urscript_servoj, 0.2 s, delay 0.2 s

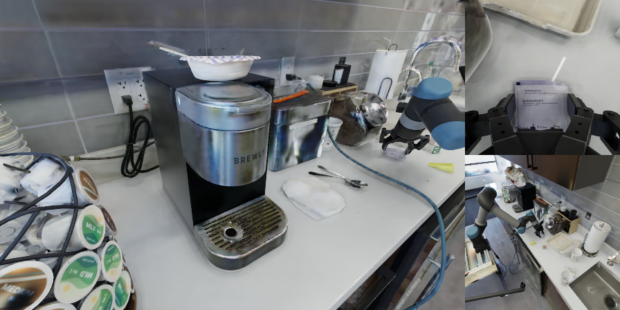R joints -212 -58 105 -163 -105 27, 623 -302 28, 24 -44 -87, -89 -46 -1, 59. Camera 349 619 411, 72 -49 -48, -56 -83 0
servoj([-3.6969, -1.0209, 1.8273, -2.8384, -1.8253, 0.4739])
rq_move(77)

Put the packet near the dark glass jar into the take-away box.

servoj([-3.7752, -1.1766, 1.8341, -2.6801, -1.8100, 0.4646])
rq_move(106)
